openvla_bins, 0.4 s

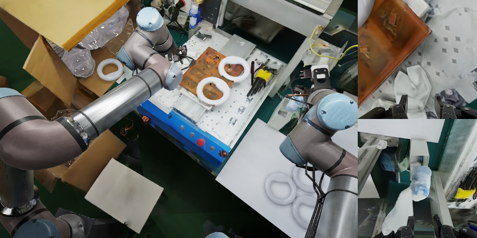R 453 -90 760, 34 -26 91, -87 -45 20, 32. L -13 -248 964, 26 19 95, -94 25 21, 44. Camera 994, 0 -41 -91

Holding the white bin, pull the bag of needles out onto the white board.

124 140 132 124 119 136 0 129 128 128 128 128 128 127
